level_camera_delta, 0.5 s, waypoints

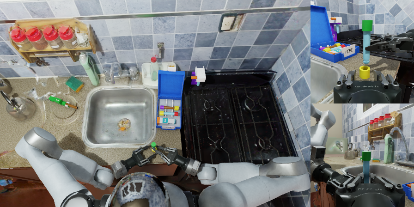R -28 1061 257, -88 0 47, 47 0 88, 16. L -32 1128 261, 82 23 52, 54 0 -84, 48. Camera 1143, -2 90 43, 100 2 0

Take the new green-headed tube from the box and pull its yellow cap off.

R508498506498494484484 L463479477500500499501
